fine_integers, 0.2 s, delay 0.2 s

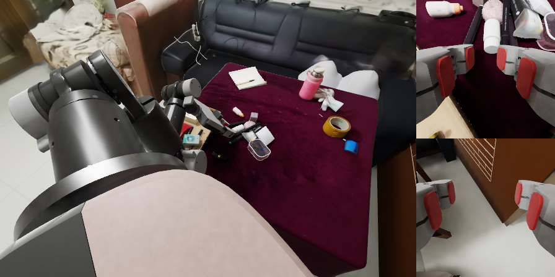R 538 -418 41, 75 -1 -66, -1 -100 1, 106. L 472 551 23, 63 -6 -77, -10 -100 0, 44. Base. Head 58 52. Camera 42 66 776, 33 52 -79, 85 -53 0
53785,-41770,4063,28516,-113,12878,10600,47222,55128,2280,29288,-1429,10458,4447,0,0,0,10121,9054

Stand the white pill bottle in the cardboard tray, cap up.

53797,-41751,4055,28502,-106,12877,10600,48561,54789,2451,28400,-1297,12494,4307,0,0,11,10111,9056
